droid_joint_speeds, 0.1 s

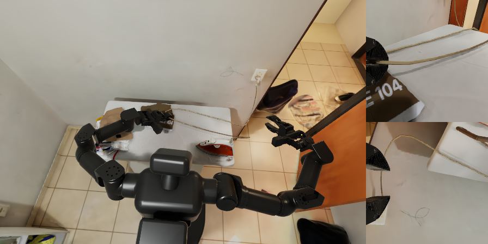R joints 28 -77 -38 -68 4 -55 35, 470 -544 220, 77 41 -48, 47 14 87, 41. L joints -69 54 -87 -99 -15 -5 -22, 547 70 60, 47 -65 -60, -42 43 -80, 5. Camera -159 -45 1221, 50 1 -87, 7 -100 2

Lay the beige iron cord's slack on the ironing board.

[0.00, 0.00, 0.00, 0.00, 0.00, 0.00, 0.00, 0.60, -0.04, 0.38, -0.03, -0.19, -0.48, -0.21, -0.14, 1.00]
